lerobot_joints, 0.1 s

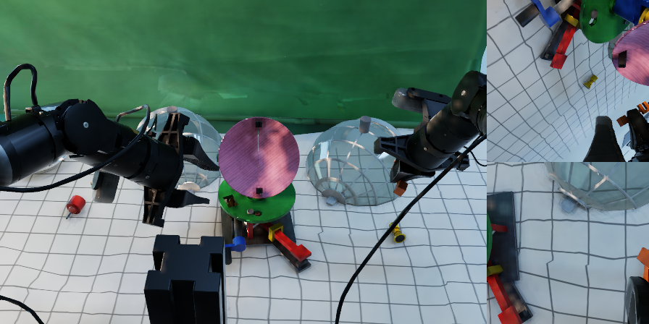R joints -1 102 -82 21 53 -11, 434 -245 149, 37 25 -90, 6 -97 -25, 4. L joints -30 80 -65 -26 39 -84, 310 54 226, 43 -56 -71, 78 -16 61, 38. Camera -228 -36 718, 76 5 -64, 6 -100 0
{"right_j1.pos": -1.1, "right_j2.pos": 102.0, "right_j3.pos": -82.5, "right_j4.pos": 20.6, "right_j5.pos": 53.4, "right_j6.pos": -11.0, "right_grip.pos": 4, "left_j1.pos": -29.9, "left_j2.pos": 79.7, "left_j3.pos": -65.1, "left_j4.pos": -25.9, "left_j5.pos": 39.2, "left_j6.pos": -84.1, "left_grip.pos": 38}

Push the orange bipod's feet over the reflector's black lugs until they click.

{"right_j1.pos": 5.8, "right_j2.pos": 94.4, "right_j3.pos": -76.6, "right_j4.pos": 26.2, "right_j5.pos": 50.6, "right_j6.pos": -17.4, "right_grip.pos": 0, "left_j1.pos": -36.4, "left_j2.pos": 73.5, "left_j3.pos": -60.7, "left_j4.pos": -13.4, "left_j5.pos": 32.5, "left_j6.pos": -76.5, "left_grip.pos": 39}
